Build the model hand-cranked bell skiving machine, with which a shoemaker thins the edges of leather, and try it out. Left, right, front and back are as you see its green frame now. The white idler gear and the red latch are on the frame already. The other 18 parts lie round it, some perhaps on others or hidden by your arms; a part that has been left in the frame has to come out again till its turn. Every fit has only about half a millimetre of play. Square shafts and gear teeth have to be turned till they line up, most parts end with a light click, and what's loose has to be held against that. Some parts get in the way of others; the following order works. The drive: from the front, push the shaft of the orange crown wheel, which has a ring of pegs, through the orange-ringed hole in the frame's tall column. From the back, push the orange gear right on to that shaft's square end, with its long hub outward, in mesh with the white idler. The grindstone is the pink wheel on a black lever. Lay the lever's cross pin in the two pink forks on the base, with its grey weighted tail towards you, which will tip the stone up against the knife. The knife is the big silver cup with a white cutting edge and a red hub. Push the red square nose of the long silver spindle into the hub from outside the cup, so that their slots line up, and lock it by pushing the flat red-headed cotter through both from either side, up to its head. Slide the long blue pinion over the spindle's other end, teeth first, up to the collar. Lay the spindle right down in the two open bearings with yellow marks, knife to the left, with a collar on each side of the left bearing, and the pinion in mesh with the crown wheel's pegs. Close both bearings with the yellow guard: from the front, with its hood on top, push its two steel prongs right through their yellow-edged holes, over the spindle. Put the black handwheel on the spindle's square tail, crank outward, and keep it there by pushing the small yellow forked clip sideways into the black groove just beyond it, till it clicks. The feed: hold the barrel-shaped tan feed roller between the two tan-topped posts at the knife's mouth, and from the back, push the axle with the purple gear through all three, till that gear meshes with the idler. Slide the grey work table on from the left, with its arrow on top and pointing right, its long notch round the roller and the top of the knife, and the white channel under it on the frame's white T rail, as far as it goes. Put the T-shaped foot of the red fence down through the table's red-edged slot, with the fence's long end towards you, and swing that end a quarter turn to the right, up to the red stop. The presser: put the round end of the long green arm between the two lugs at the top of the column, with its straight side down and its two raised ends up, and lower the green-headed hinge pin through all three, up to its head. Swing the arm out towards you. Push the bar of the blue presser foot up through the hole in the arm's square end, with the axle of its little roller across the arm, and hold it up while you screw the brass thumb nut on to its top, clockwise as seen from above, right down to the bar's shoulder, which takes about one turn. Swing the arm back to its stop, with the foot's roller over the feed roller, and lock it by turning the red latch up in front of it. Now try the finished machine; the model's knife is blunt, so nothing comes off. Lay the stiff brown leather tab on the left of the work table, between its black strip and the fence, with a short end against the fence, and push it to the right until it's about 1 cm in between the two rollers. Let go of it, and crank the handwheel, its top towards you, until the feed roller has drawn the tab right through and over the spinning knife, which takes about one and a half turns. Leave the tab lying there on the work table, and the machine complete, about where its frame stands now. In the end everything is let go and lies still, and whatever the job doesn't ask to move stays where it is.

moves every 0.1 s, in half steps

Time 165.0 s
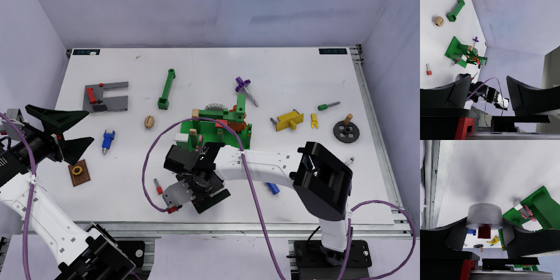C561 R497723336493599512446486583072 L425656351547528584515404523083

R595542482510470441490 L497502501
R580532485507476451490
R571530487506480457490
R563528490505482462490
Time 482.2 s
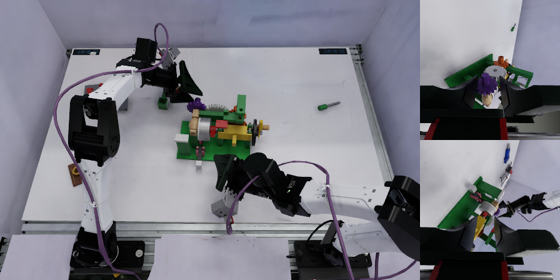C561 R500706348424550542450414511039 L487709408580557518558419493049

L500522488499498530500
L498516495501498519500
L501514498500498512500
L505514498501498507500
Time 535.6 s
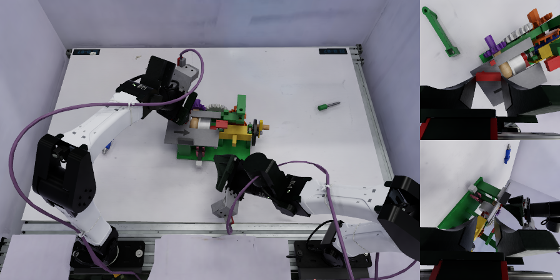C561 R500706347424550542449414511039 L474703388535580548583498444056

L500500509502446497490
L500500509502446497490
L501500510503446495490
L500500512502446497490
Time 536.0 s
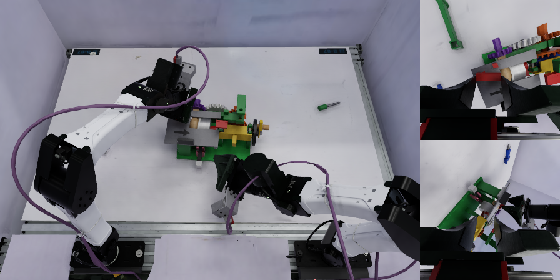C561 R500706347424550542449414511039 L474703389523580555593499463056

L499500511500446496490
L499500511500448496490
L499500511502450497490
L498496512505462496490
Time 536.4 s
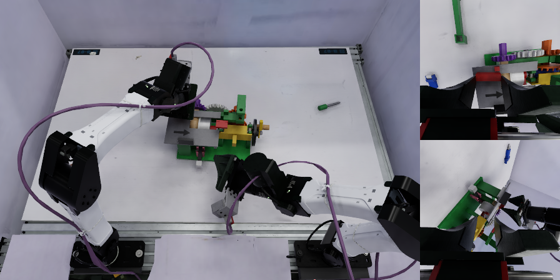C561 R500706347424550542449414511039 L474703390512580559598498483056

L498494515506472497490
L499492518507482495490
L500488521509486496490
L501486523509488496490
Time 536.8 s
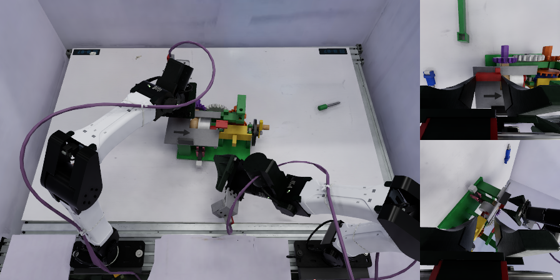C561 R500706347424550542449414511039 L473703391509580560599498489056

L502484524512490495490
L502484524512490495490
L502484524512490495490
L503484523512490495490
L505484524512490495490
L505484524512492495490
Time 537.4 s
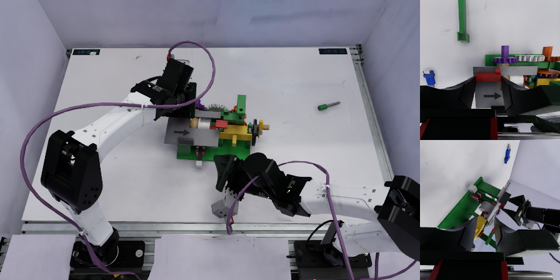C561 R500706347424550542449414511039 L473703391508580560599498489056

L502484524512492495490
L502484524512492495490
L506484522512494495490
L506484522510494494490
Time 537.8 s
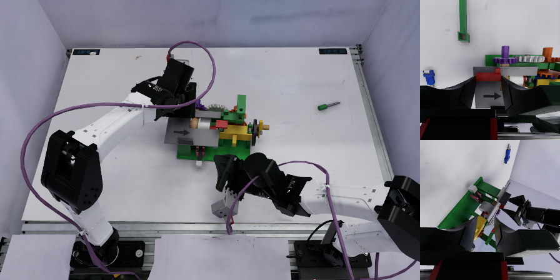C561 R500706347424550542449414511039 L473703391507580560600498490056

L506484522510494494490
L506484522510494494490
L505486519509496496490
L503490515506498497490
L503494511505500498490
L502496505503500499490
L501498503500502500490
L500500500
L500500500500502500523
L500500500500502500523
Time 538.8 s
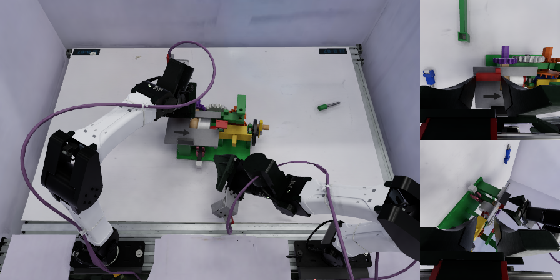C561 R500706347424550542449414511039 L473704391507580560600498490066

L500500500500502500522
L500494500
L500486500
L500486500
L500486500
L500486500
L500486500
L505482498
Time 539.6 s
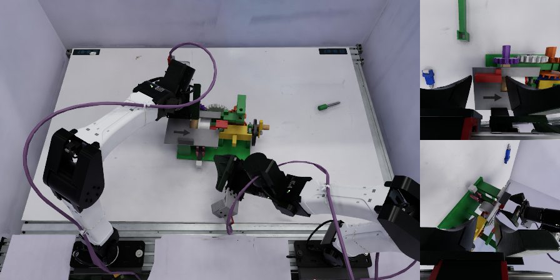C561 R500706347424550542449414511039 L473705391507580559600499490078

L509478496505502496500
L511476497
L512478495
L512482495
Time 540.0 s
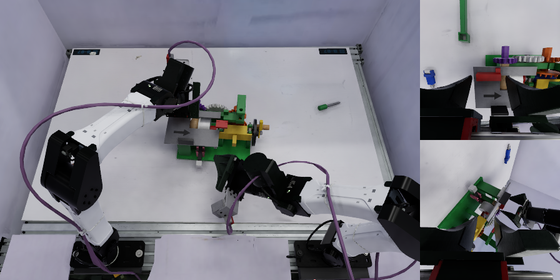C561 R500706347424550542449414511039 L473703391507579560600498490078

L509486496
L508486498
L510486499
L506476497
